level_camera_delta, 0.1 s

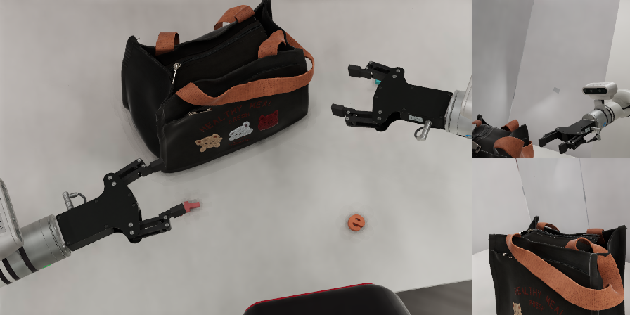R 159 891 335, -87 35 33, 40 15 90, 62. L -91 839 184, 91 0 42, 41 -18 -89, 62. Camera 1038, 0 97 26, 100 0 0

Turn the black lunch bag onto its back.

R494508502500500500460 L499497507491493512459
